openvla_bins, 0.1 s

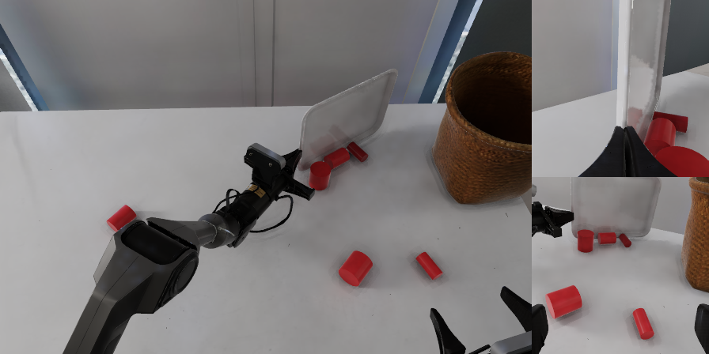R 286 182 556, -21 -57 79, 96 -28 6, 100. L 68 -47 859, 61 -63 49, 80 48 -37, 4. Camera 730, 0 -62 -79

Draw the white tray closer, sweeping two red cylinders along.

128 128 128 128 128 128 250 128 128 128 128 128 128 0
